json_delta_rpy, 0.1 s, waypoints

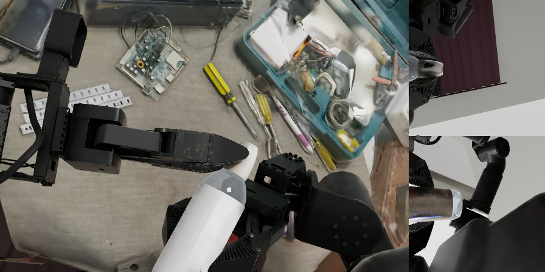R 154 24 308, -31 82 47, -55 -56 62, 47. L 242 -27 332, -21 -93 32, -7 34 94, 26. Camera 149 213 733, 25 -44 -86, -11 -90 43

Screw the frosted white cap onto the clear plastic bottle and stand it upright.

{"right": {"position": {"x": 1.0, "y": -1.5, "z": 8.4}, "rotation": {"roll": -0.3, "pitch": 0.2, "yaw": -0.2}, "grip": 0.04}, "left": {"position": {"x": -1.7, "y": -2.1, "z": 8.6}, "rotation": {"roll": -0.3, "pitch": 0.0, "yaw": -0.4}, "grip": 0.00}}
